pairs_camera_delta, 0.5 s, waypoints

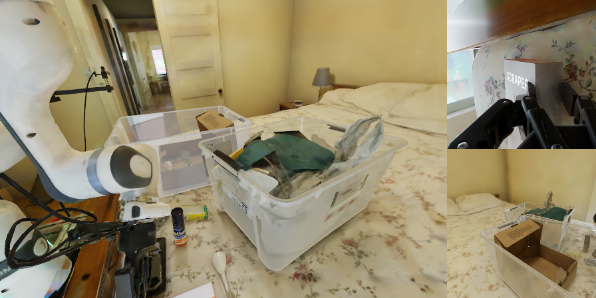R -171 321 349, 13 92 -37, -4 38 93, 34. Camera 431, -8 -89 -45

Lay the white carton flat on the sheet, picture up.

position x=+0 y=+3 z=-6 rotation rx=-1.2 ry=+0.4 rz=-0.5 grip=-34
